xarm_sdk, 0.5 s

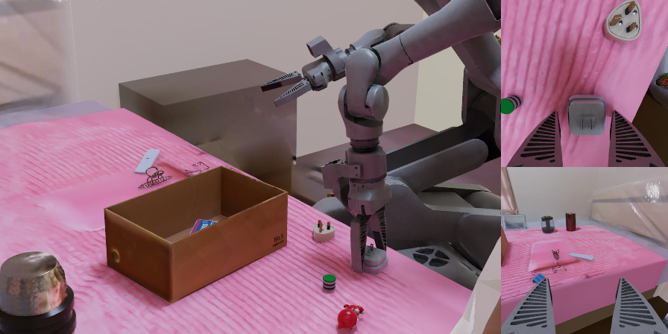R 341 -272 162, 93 -3 -37, -2 -100 3, 119. L 354 437 22, -7 10 -99, -79 -61 0, 93. Camera 1016 1764 833, -27 -88 -38, -96 29 0
right.set_servo_cartesian([340.5, -272.3, 162.1, 175.2, -68.4, 3.5])
right.set_gripper_position(843)
left.set_servo_cartesian([354.3, 437.0, 22.2, -179.7, 6.9, -52.2])
left.set_gripper_position(656)

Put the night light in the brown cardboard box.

left.set_servo_cartesian([353.8, 435.1, 21.5, -180.0, 6.7, -52.0])
left.set_gripper_position(654)
